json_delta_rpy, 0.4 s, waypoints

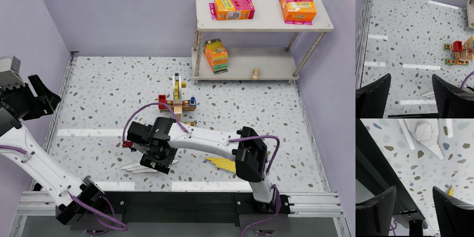R 120 44 112, 2 8 -100, 94 -33 -1, 55. L 212 381 389, 86 -10 -50, 3 -97 24, 64. Camera -170 15 961, 49 0 -87, 0 -100 1

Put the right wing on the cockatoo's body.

{"right": {"position": {"x": 18.3, "y": 29.4, "z": -13.9}, "rotation": {"roll": -4.5, "pitch": 1.0, "yaw": -9.8}, "grip": 0.63}, "left": {"position": {"x": 0.0, "y": 0.0, "z": 0.1}, "rotation": {"roll": 0.1, "pitch": -0.1, "yaw": 0.0}, "grip": 0.75}}
